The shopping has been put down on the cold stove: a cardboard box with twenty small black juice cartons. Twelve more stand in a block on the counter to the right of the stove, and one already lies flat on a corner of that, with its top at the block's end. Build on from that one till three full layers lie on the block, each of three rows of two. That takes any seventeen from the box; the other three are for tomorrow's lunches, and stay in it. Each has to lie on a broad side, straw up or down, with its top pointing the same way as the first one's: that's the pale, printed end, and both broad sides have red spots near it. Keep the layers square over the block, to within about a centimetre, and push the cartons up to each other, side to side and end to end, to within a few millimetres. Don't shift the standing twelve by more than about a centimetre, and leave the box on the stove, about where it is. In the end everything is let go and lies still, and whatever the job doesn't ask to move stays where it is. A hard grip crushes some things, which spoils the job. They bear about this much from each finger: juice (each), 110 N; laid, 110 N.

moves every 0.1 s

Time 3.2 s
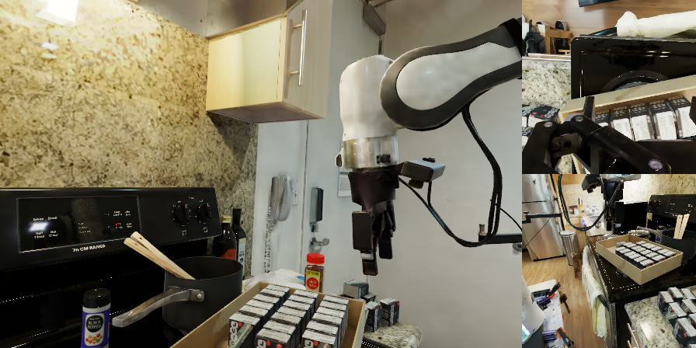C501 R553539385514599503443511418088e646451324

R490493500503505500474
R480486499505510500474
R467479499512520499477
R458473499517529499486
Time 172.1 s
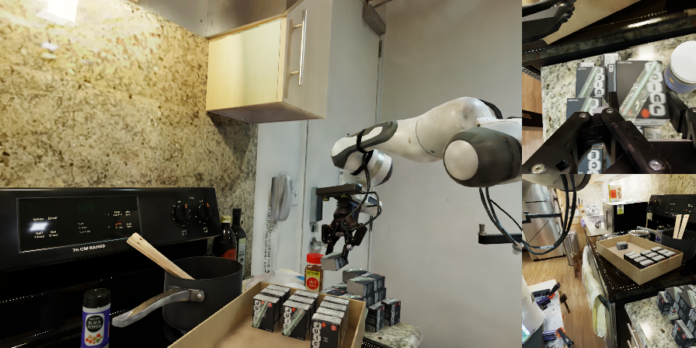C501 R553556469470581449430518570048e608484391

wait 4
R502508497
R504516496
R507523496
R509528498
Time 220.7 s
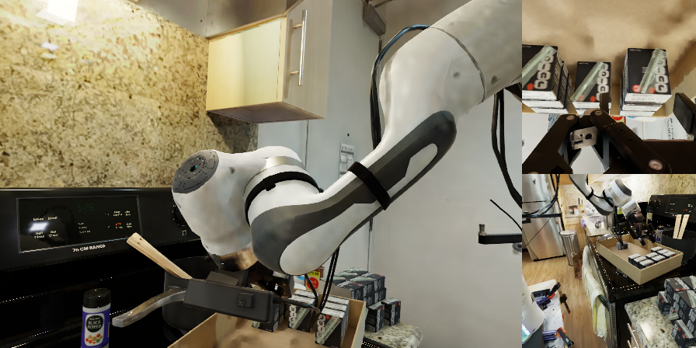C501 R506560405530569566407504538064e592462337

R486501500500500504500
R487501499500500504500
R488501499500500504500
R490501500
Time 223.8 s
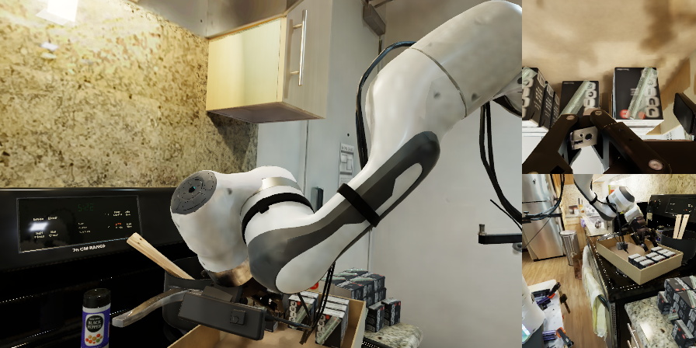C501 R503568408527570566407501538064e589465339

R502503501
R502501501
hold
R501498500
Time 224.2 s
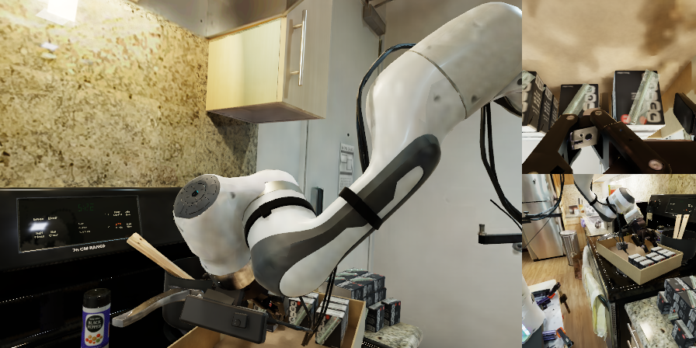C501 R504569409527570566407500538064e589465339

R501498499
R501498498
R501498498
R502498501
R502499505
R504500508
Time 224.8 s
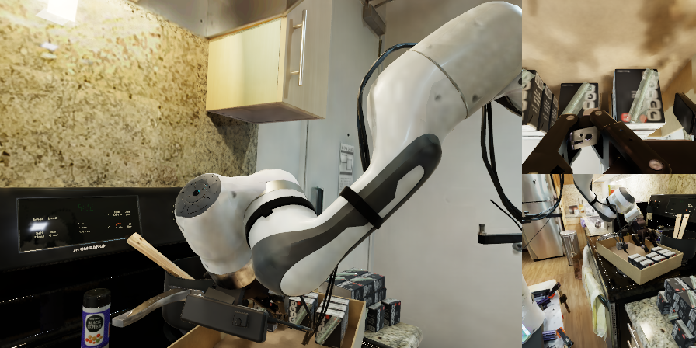C501 R504569409527570566407500538064e589465339

R504502510
R505503512
R506503513
R505503510
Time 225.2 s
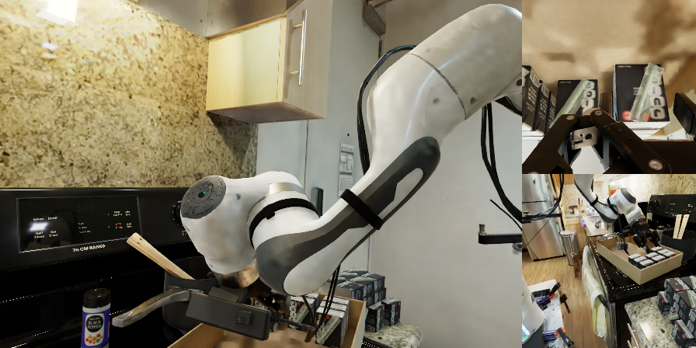C501 R505569412527570567407499538064e589465339

R503502507
R501501503
R500500500
R499500499
R499499498
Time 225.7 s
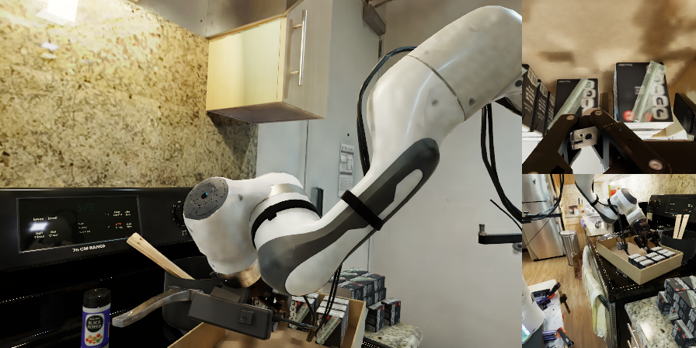C501 R506570413527570567407499538064e589465339

R499499498499499499473
R499499498499499499473
R499499498499499499477
R499500498499499499486
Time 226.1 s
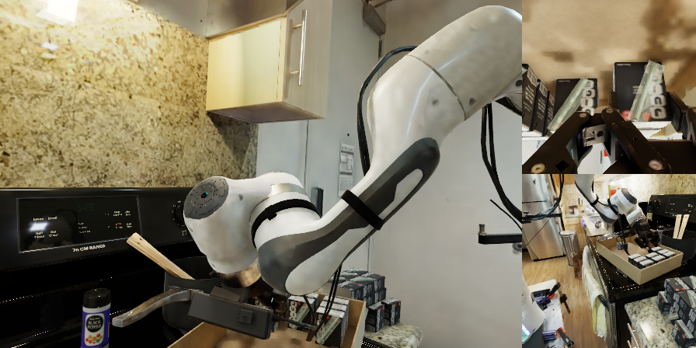C501 R506569413526570567407499538049e589465339

R499500498499500499489
R499500498499500499489
R499500498499500499489
hold
hold
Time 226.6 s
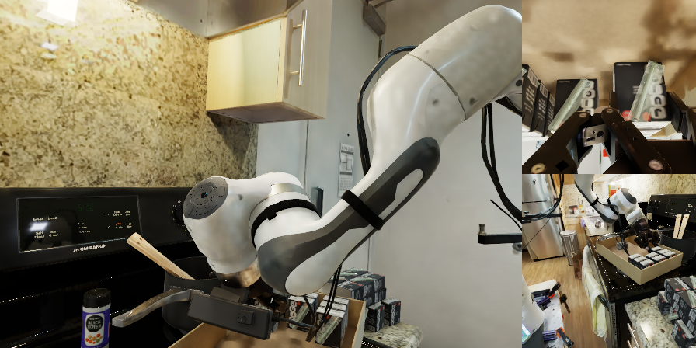C501 R505570413526570567407499537049e589465339

hold
hold
R496489495500501501490
R491479489500501502490
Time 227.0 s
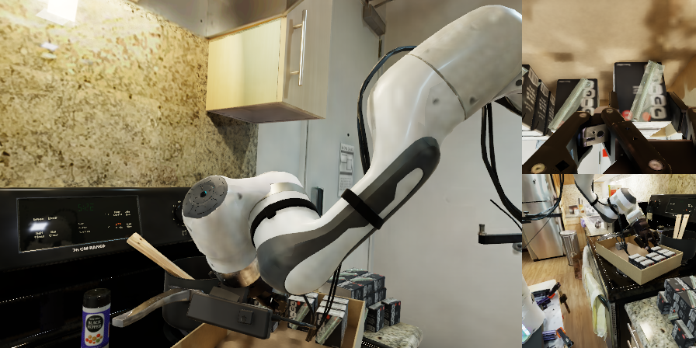C501 R505569412526570566407500537049e590465339

R490467486499501503490
R491458486497501504490
R497447490491503506490
R503440493485505508490
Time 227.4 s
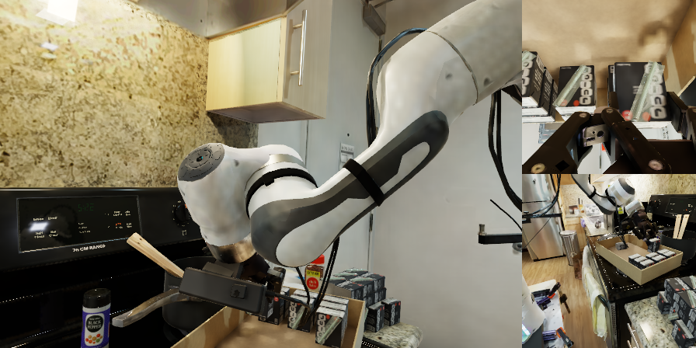C501 R502560408524573564407498538049e593463339

R517435504475508512490
R529433515466510516490
R545443531462511518490
R556453543461512519490
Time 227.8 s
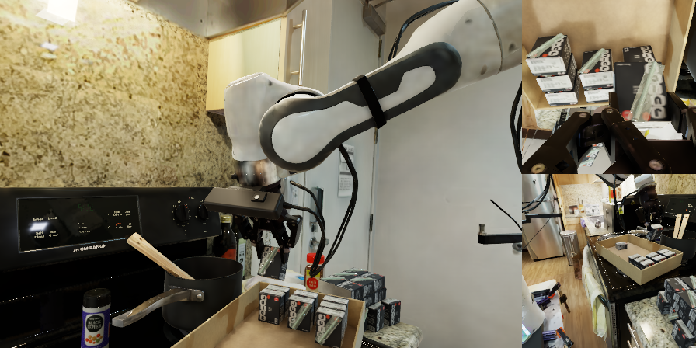C501 R511541412517594531412501548049e606456342

R563469550465513518490
R564481552468513516490
R561493552472512513490
R559500552475511511490
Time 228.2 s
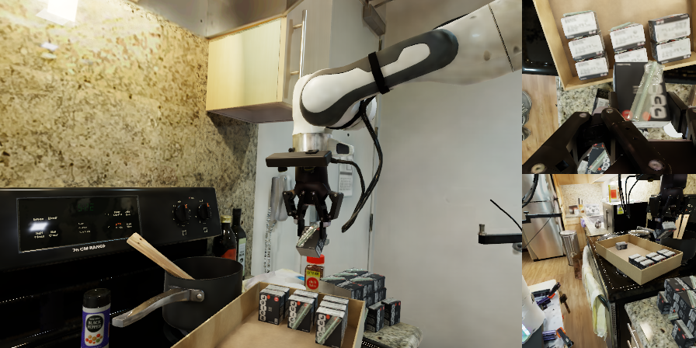C501 R532534428504600495418506557049e616454348

R557504554480511510490
R555506557482511509490
R554508559485511508490
R555510560486510507490
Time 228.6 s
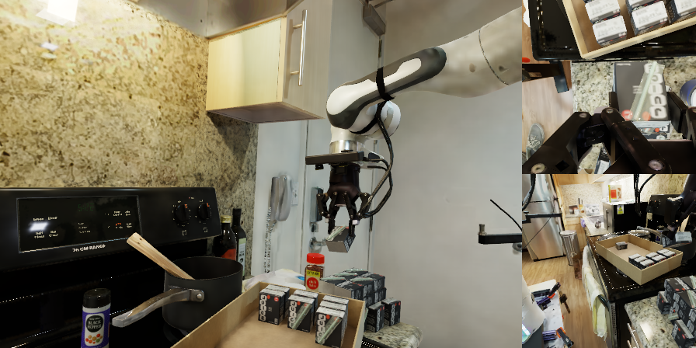C501 R551535442492597476423510563049e616456355

R555512561488510507490
R554514562490509506490
R552517560491508506490
R550520558492508505490
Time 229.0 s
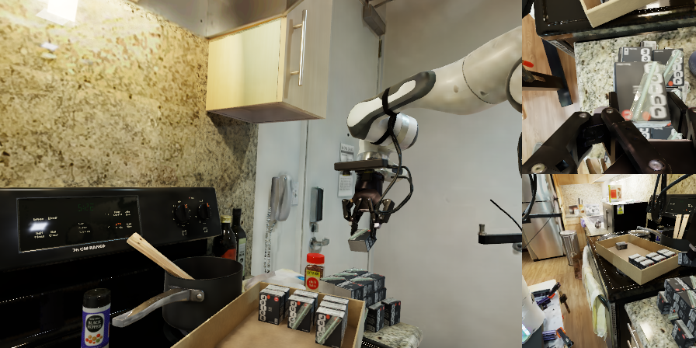C501 R569539458481592466428510568049e615461367

R541526550492507504490
R534531543492505503490
R519528530493503502490
R508524520494502500490
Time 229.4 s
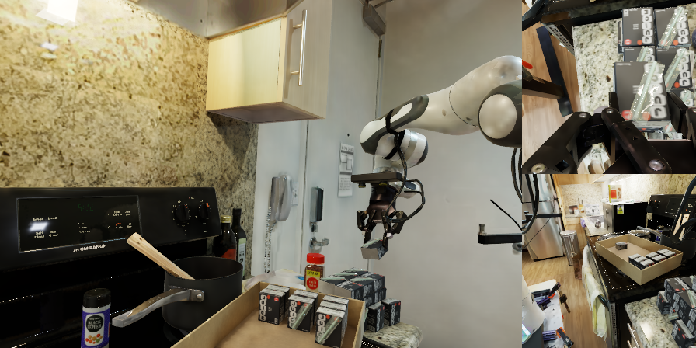C501 R579546467475588460430511570049e615468378

R500514513497502499490
R498506510498502498490
R498500508499502498490
R500498507500502498490
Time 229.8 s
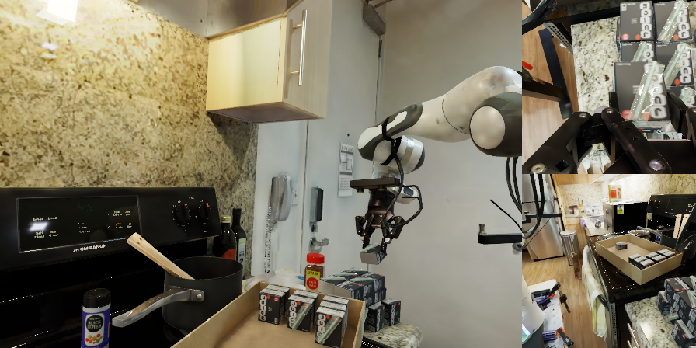C501 R579549469475587458429513569049e613471381

R501499507500503498490
R501500506500503498490
R502501505499503498490
R502502504499503498490
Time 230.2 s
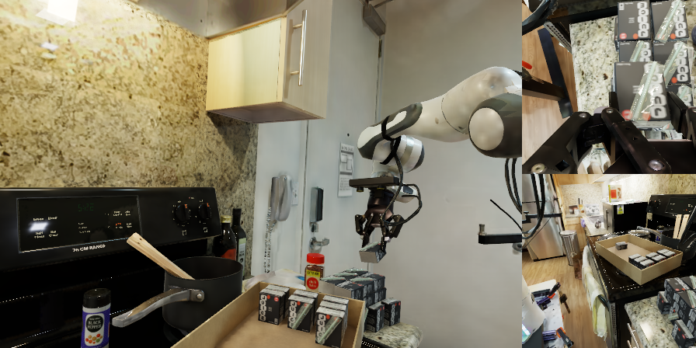C501 R579549470475587458429513570049e613471382

R501502503
R500501502
hold
hold
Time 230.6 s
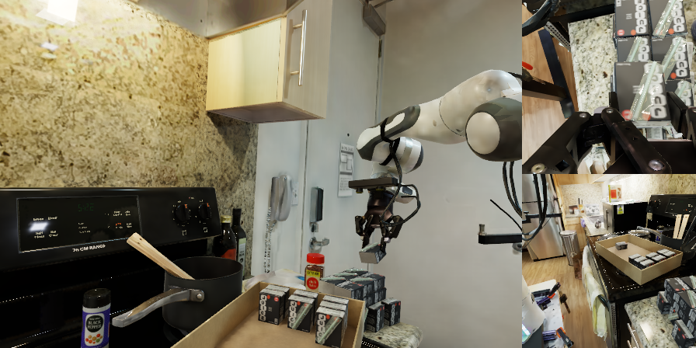C501 R579550471475587458431514571049e613473383

hold
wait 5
R501506499
R501512499
R500517499
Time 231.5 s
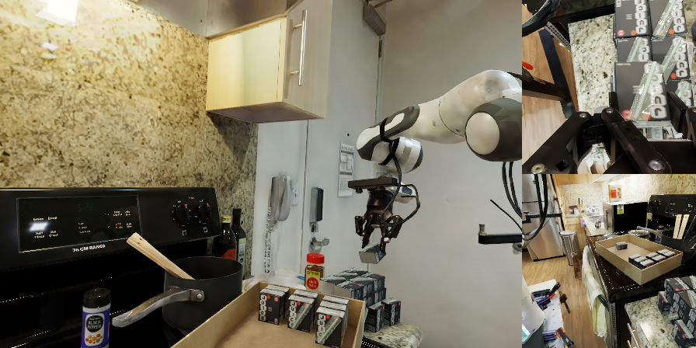C501 R579550470476587458431515571049e612473383

R500521500
R499521501
R499519502
R499515502
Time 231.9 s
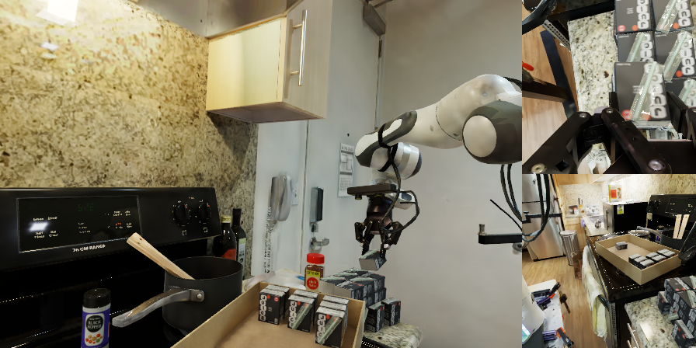C501 R579554470476587457432516571049e612474383

R500511502
R500508501502499502490
R500506501502498502490
R500506502502498502490
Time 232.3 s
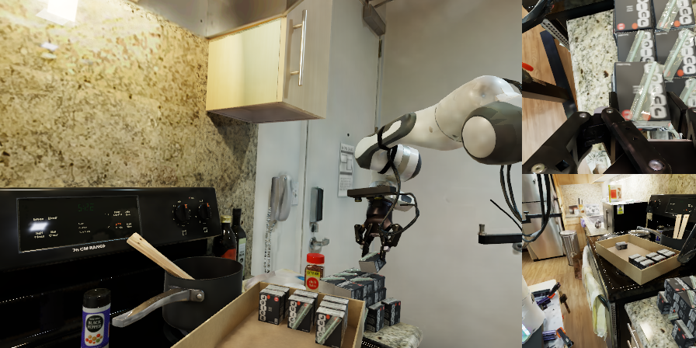C501 R579556470476587457432517571049e612474384

R500505502503498501490
R500505502502499501490
R500505501
R499503499
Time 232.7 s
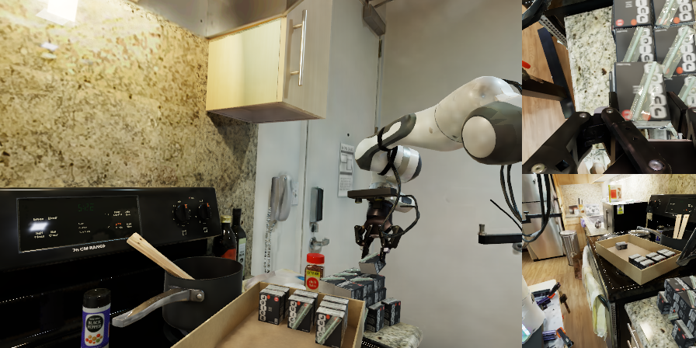C501 R579557471476587458431515571049e612474383

hold
R498499499
R498498499
R499497499
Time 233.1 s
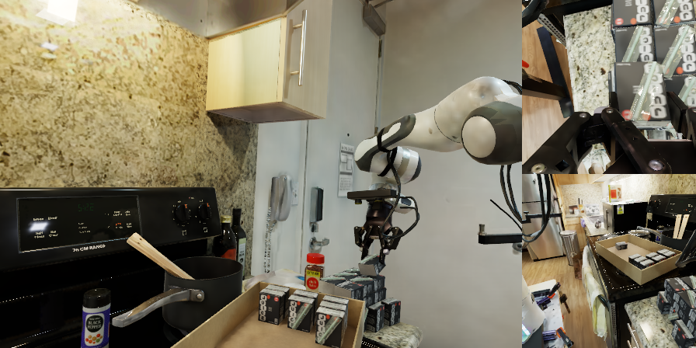C501 R579558471476587458431515571049e611474383

R500497499
R500497499
R501498499
R501498499
hold
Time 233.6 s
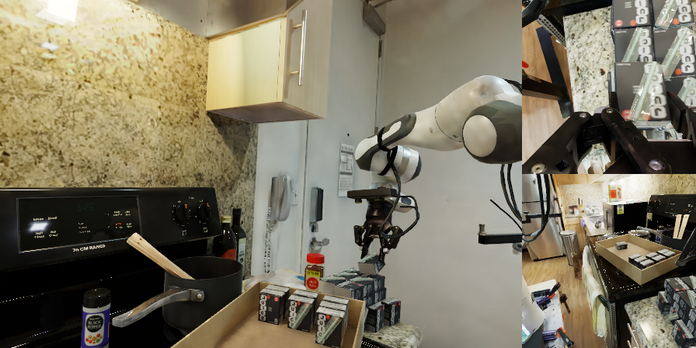C501 R579557471475587458431514571049e612474383

hold
hold
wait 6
R500500500500500500516
R500500500500500500516
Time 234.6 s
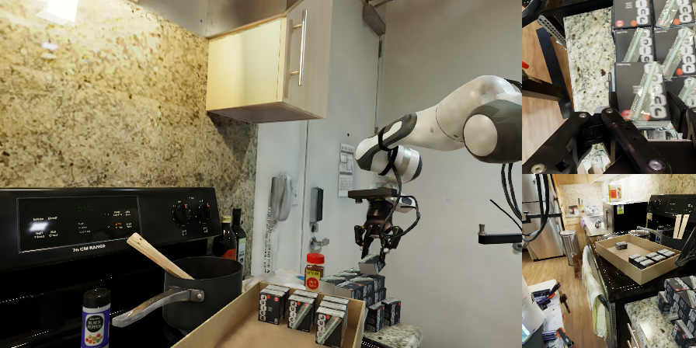C501 R579557471475587458431514571053e612473383

R500500500500500500515
R500501500500500500506
R500503500
R500503500
R501503500
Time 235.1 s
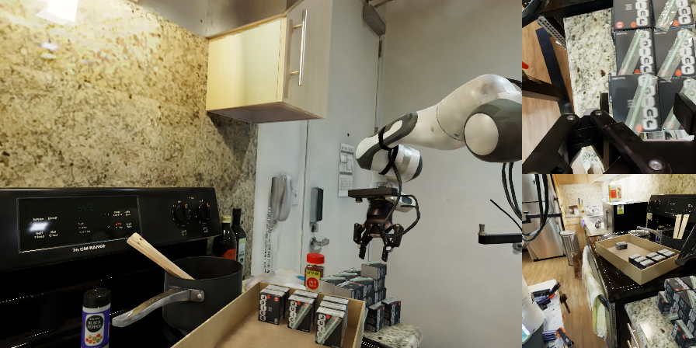C501 R579556470475587458431514571064e612473383

R501503500
R501502501
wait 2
R500493505501499500500
R500485508502499500500
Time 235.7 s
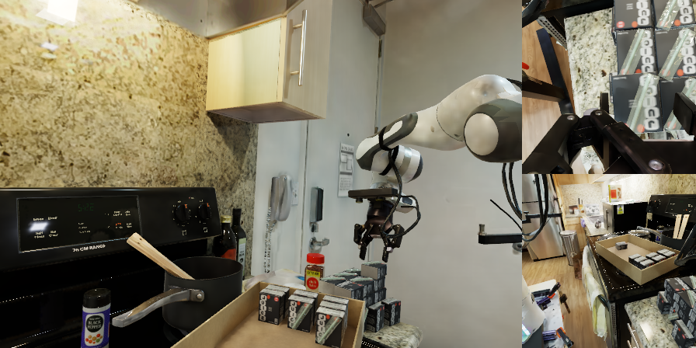C501 R579556470475587458431514571064e612473383

R502478509
R503473509
R503466501502499499500
R503461494503499498500
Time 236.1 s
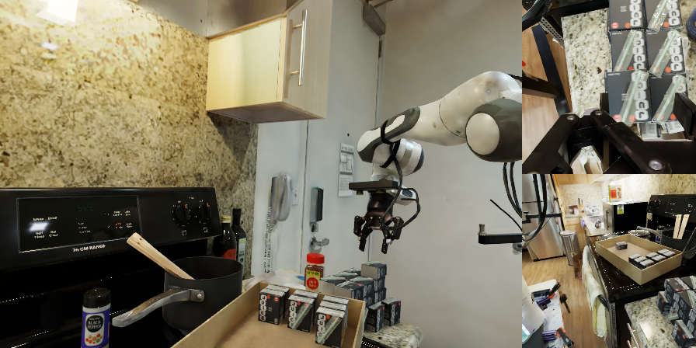C501 R579550473474588461431511571064e613472382

R495462481505497495500
R487463470506496493500
R472470450510494490500
R461478435513493488500
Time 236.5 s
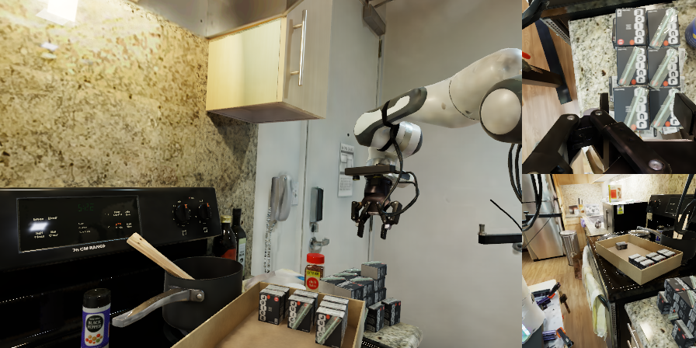C501 R575540467482593467429511570064e614465373

R454487422515492487500
R451494413516491487500
R454502410517490487500
R457508410519489486500
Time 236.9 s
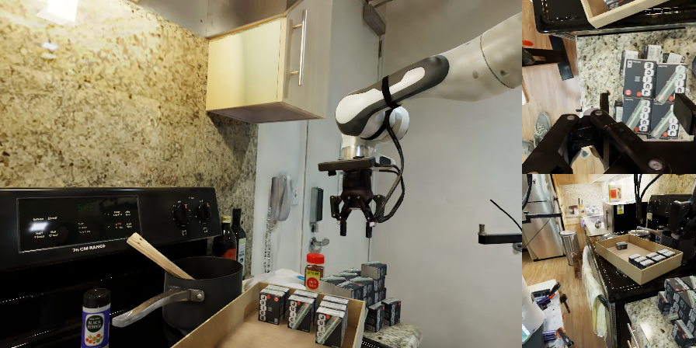C501 R558537444500598483424511564064e619455353

R461514412520489486500
R463518416522488485500
R465522419524487485500
R465525423527486484500
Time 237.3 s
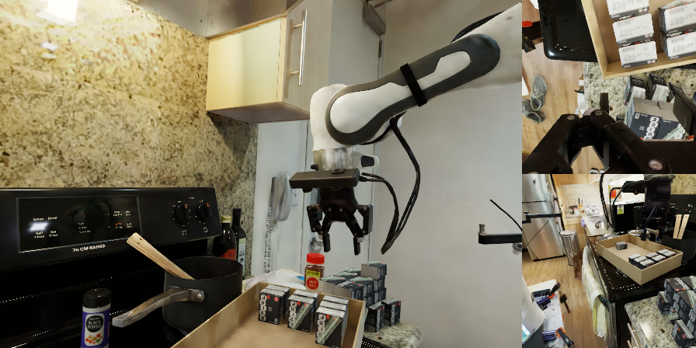C501 R544542418517598507418510556064e625451340

R467531428531485484500
R469535433534485484500
R476540447536485486500
R482543461537485487500
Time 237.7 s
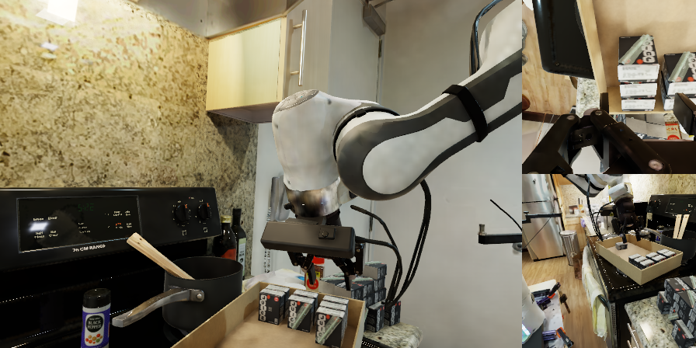C501 R536550397527588540412506547064e625451334

R490537483530489492500
R495531499522492495500
R498518509512496497500
R499508512505498499500
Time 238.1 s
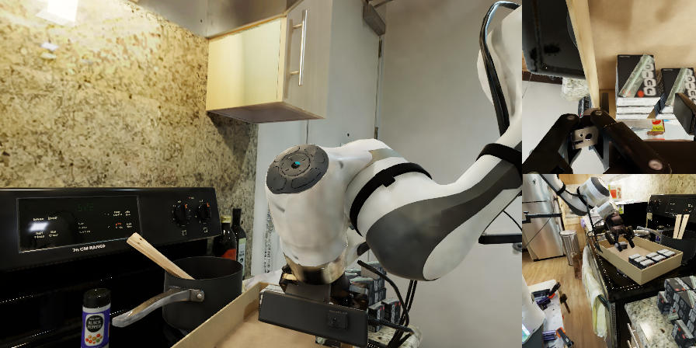C501 R534560391527571565407500538064e619452333

R498502510
R498500508
R498500507
R499500507
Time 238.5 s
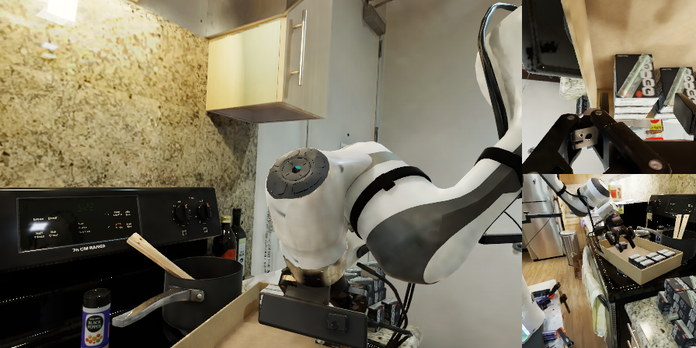C501 R534560392526570566407500537064e618452333

R499500506
R499501505
R498501502
R498501500
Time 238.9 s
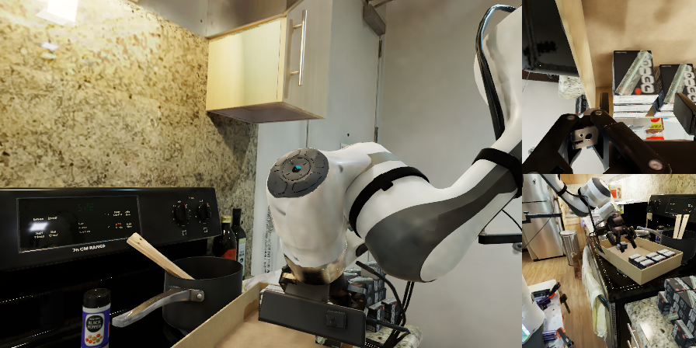C501 R534560394526570566407499538064e618452334

R498501499
R498501499
hold
hold
hold
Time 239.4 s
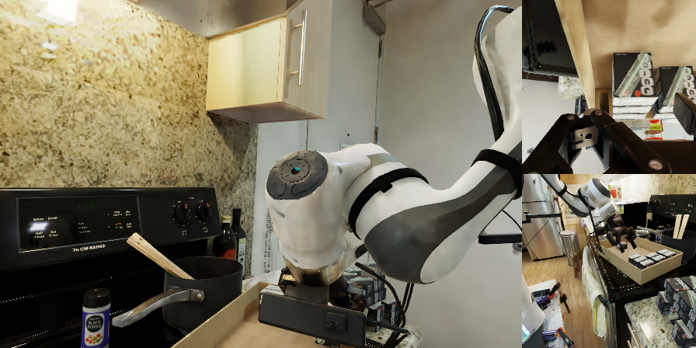C501 R533561393526570566407500537064e618452334

hold
hold
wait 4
R501505501
R502511501
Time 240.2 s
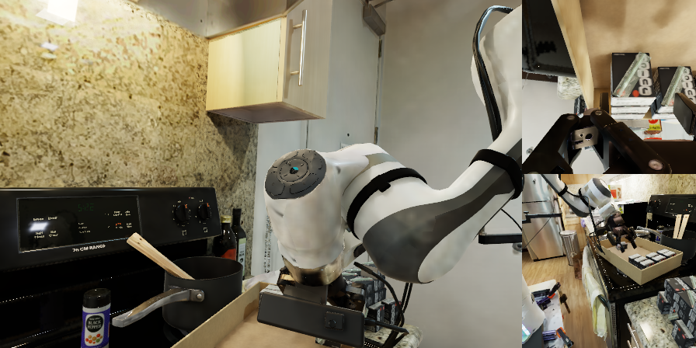C501 R533561394526570566407500537064e617452334

R502516503
R502519503
R502519504
R503517505
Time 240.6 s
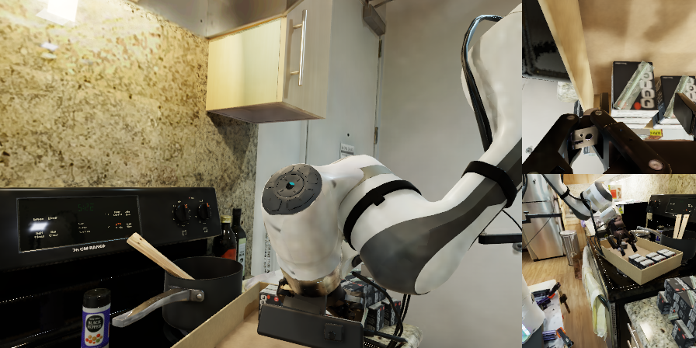C501 R533565395527570566407502537064e615453335

R503513505
R504509504
R503506502
R503504501
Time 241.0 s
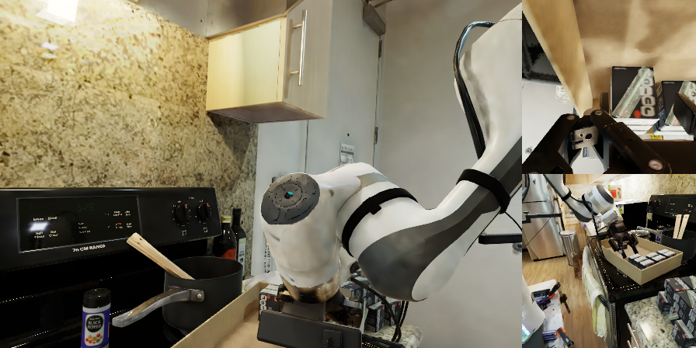C501 R533567396528570566407502537064e613453336

R503504500
R503504500
R503504500
R504503500
R503501500
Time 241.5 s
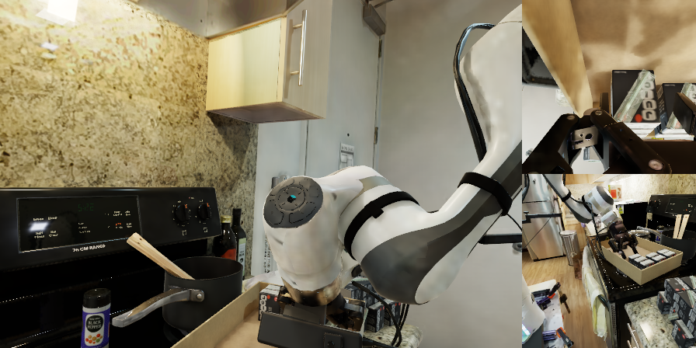C501 R534569396527570566407501537064e613453336

R502499500
R501498499
R501497499
R501497499
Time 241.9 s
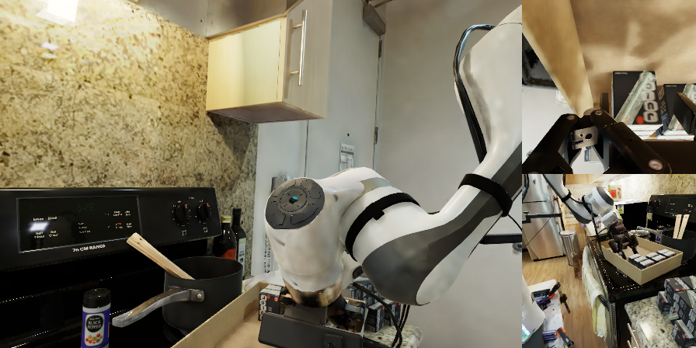C501 R534569396527570566407500537064e613453336

R501497499
R501498499
hold
hold
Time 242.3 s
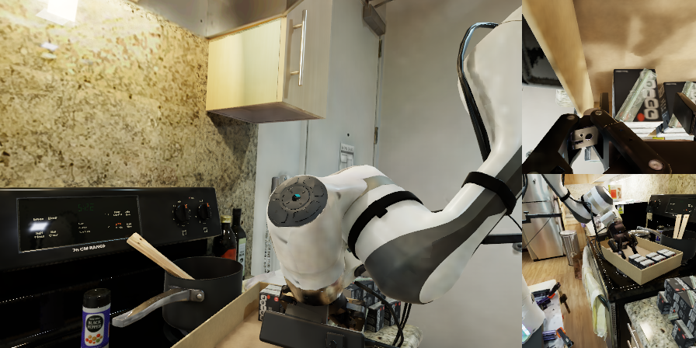C501 R534568396526570566407500537064e614453335

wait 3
R500501502
R500501503
R501502506
R502503507
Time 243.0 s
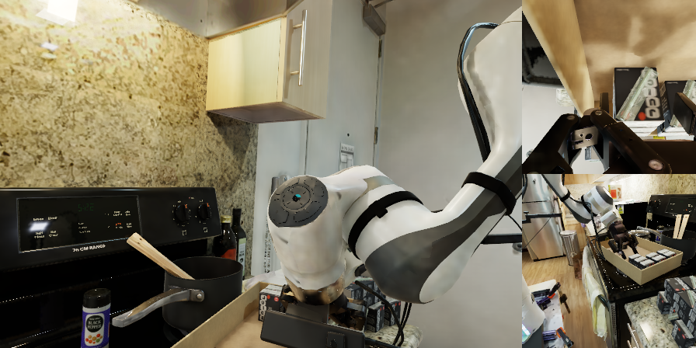C501 R535568397526570566407500537064e614453336

R503504510
R505505512
R503504510
R502503507
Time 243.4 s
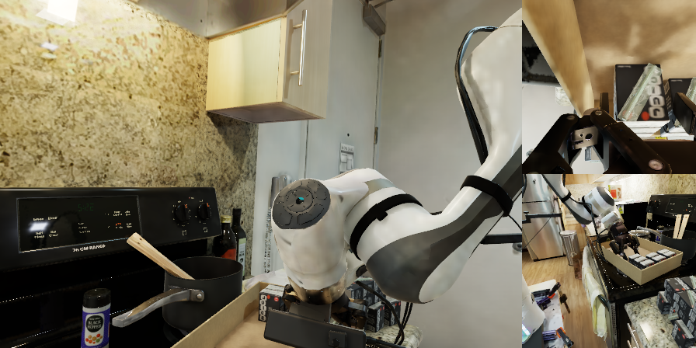C501 R536569399526570566407499538064e615453336

R500502503
R499502501
R498501499
R498500498
R498500499500500499473
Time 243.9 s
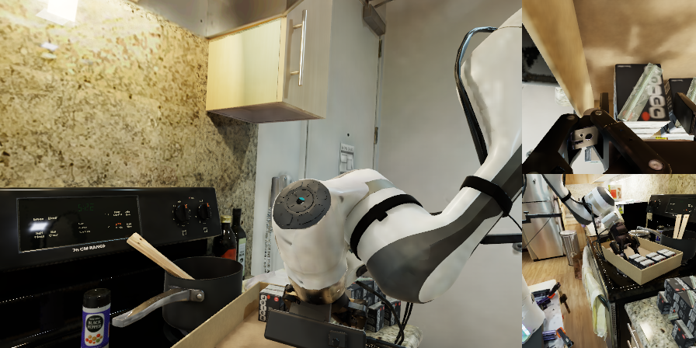C501 R536569400526570566407499538062e615453336

R498500499500500499473
R498500499500500499477
R498500499500500499486
R499501499499500499489
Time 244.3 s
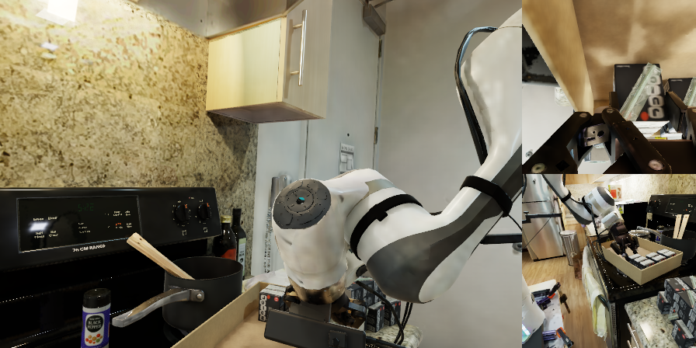C501 R536569400526570566407499537048e615453336

R499501499499500499489
R499501499499500499489
R499501499
hold
